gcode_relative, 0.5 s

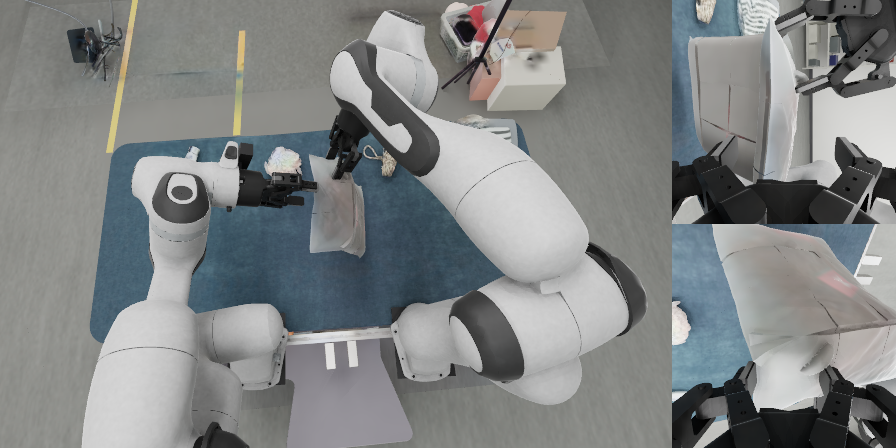R 371 -3 372, -36 38 -85, -93 -19 31, 56. L 291 59 387, 3 -91 -42, -3 -42 91, 85. Camera -3 10 1075, 31 -1 -95, -5 -100 0

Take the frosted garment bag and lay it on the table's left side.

T1 G91 G1 X0.2 Y0.1 Z0.3 A0.0 B0.0 C0.0 S16.2
T2 G91 G1 X0.4 Y-16.2 Z-7.5
